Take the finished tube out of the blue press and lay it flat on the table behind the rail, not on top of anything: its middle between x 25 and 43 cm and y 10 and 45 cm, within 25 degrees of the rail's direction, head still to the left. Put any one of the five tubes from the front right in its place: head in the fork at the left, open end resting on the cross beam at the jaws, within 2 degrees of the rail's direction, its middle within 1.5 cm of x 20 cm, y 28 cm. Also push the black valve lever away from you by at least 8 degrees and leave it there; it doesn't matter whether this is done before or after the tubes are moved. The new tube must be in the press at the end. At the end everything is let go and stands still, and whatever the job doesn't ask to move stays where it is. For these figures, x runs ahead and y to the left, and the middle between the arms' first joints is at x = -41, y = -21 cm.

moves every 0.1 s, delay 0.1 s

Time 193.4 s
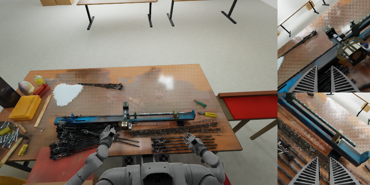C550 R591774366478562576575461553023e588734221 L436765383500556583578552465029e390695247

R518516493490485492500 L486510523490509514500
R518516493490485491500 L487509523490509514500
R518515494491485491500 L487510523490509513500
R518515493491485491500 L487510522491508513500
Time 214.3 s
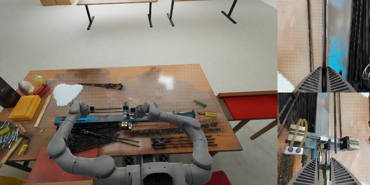C550 R483770414459585534497461592028e581722349 L372776425486591538502539408008e391674311

R518513490497500502500 L478501501499500500493
R514517490 L483501501
R512518489499499501500 L484501501
R512519489 L483501501
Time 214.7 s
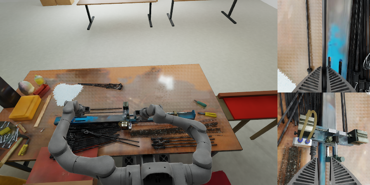C550 R490775410457584531497464593028e590726345 L363777425486592537502538407008e391675313

R511516491 L487501502
R508512493 L490501502
R506509495 L495500501
R505508497
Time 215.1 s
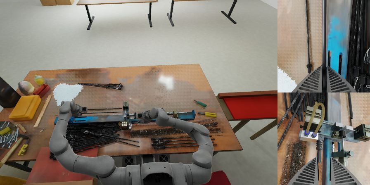C550 R493781407456584531497464593028e594729341 L358777425486592537502538407008e392675314

R504506498
R504505498
R503504498
R503504498
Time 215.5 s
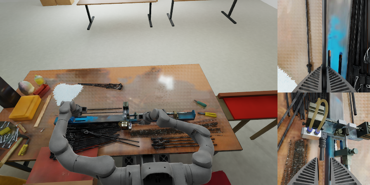C550 R495784406456585530497465594028e596731339 L357777425486592537502538407008e392675314

R503504499
R503504499
R502502500
hold
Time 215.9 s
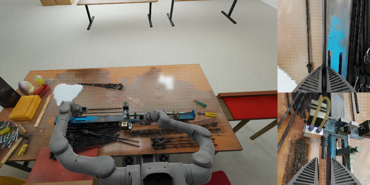C550 R496785405456585530497465594028e597732337 L357777425486592537502538407008e392675315

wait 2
R495512506 L499513500499500501493
R488525510499501501500 L498526500
R490522505 L498521499
R492517502 L499517498
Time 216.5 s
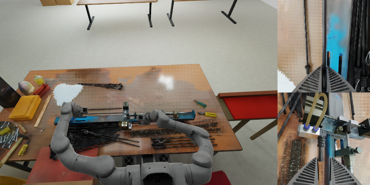C550 R493790409455584531498465593028e595734337 L357782425485592536502537407008e393677316

R493516505 L500518499
R495512507 L500519498
R498506508 L501516499
R499502507 L501511499
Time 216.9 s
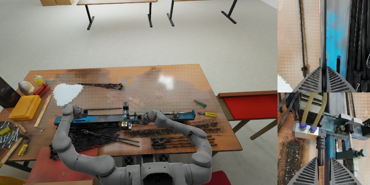C550 R491794411455584530498465594028e592735336 L357788425485592536502537407008e393679318

R499500505 L501509499
R499500503 L500506499
R499501502 L501505499
L501503499500500500521
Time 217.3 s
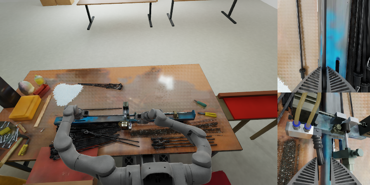C550 R491794414456584531498465594028e591735337 L357791425485592536502537407008e394680319

L501502499500499500521
L500501499500499500517
hold
hold
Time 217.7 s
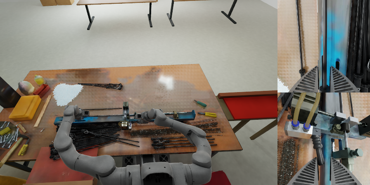C550 R491794414456584531498465594028e590735338 L357792425485592536502537407026e394680319

hold
hold
R506488493 L501487495
R512476487 L503473490
R520459487 L500455490
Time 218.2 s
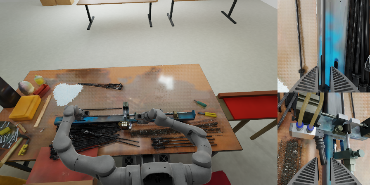C550 R492792412455584529497466594028e592733338 L358790423485592536502537407026e393679317

R523449488 L496446491
R520453493 L493451494
R516462495 L493460496
R510479498 L496478498
